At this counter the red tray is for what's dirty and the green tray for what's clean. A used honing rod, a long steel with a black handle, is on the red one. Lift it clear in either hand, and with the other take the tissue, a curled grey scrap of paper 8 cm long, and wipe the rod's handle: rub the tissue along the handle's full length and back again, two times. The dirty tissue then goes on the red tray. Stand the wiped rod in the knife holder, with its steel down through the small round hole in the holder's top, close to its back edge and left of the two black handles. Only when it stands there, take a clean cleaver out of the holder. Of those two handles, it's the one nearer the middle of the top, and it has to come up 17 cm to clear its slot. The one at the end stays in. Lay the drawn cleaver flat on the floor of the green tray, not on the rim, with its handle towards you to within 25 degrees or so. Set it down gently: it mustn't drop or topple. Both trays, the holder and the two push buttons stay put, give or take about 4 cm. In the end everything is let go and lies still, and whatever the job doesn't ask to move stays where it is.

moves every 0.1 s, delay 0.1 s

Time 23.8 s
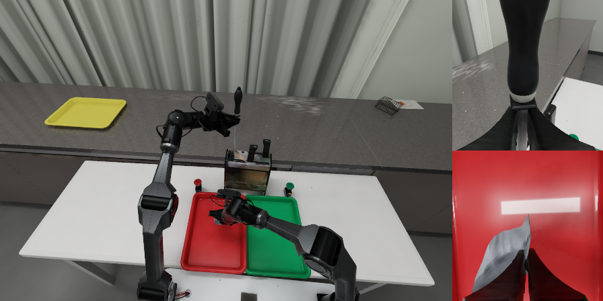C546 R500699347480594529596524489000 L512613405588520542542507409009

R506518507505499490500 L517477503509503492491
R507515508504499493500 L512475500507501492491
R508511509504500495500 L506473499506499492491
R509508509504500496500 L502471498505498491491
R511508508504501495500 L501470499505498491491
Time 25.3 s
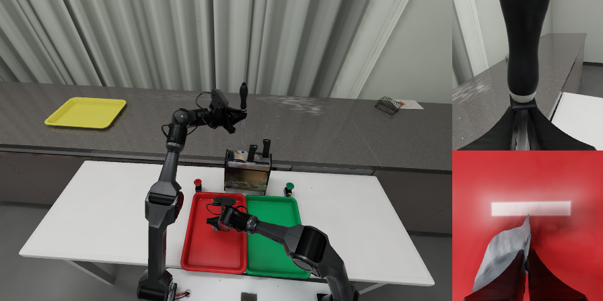C546 R498711348485594530598519492000 L517606405591510539538513408009

R511498505502500496500 L500506503
R509498504501501497500 L500505503
R507498502 L500503502
R504497502 L500501500
R502498502 L500498498
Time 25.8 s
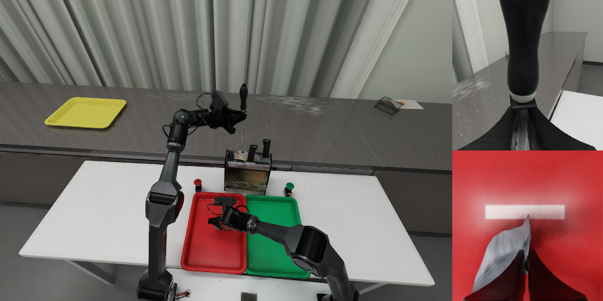C546 R501711348488594532599515493000 L517609407591511540538511408009

L500497498
L500497498
L500497498
L500497498
L500497498
L500498498
L500498498
L500498499
hold
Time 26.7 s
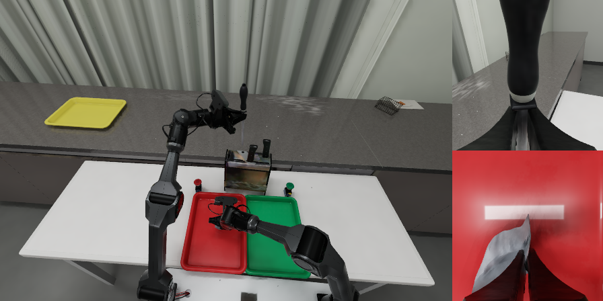C546 R501711349488594532599515492000 L517608406591511540538511408009

hold
L500503501
L500503501
L500503501
R500500500500500500540 L500504502
R500500500500500500540 L500506502
